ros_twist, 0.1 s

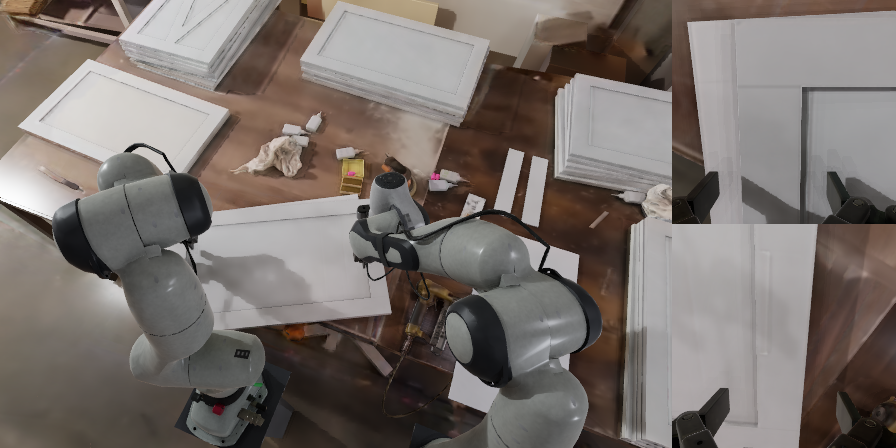R 437 33 81, -15 -9 -98, 49 -87 0, 88. L 281 633 43, -1 0 -100, 46 -89 -1, 88. Camera -43 -15 1203, 44 17 -88, 36 -93 0

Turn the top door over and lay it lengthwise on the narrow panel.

right_twist: {linear: {x: -0.007, y: 0.002, z: -0.054}, angular: {x: -0.02, y: 0.00, z: 0.00}}
right_gripper: {position: 0.088}
left_twist: {linear: {x: 0.004, y: -0.003, z: -0.008}, angular: {x: 0.00, y: 0.00, z: 0.00}}
left_gripper: {position: 0.088}
